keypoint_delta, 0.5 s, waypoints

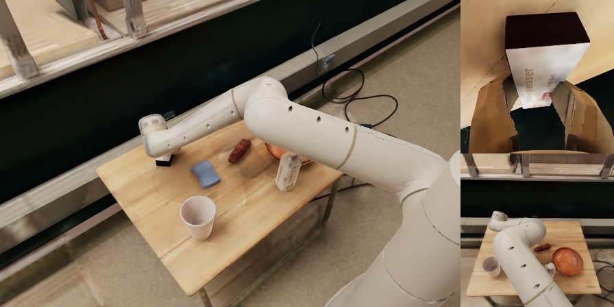R -232 928 903, -5 80 60, -99 -12 9, 82. Camera 952, 0 73 69, 100 0 0

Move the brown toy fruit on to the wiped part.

R502453499506500500497499502
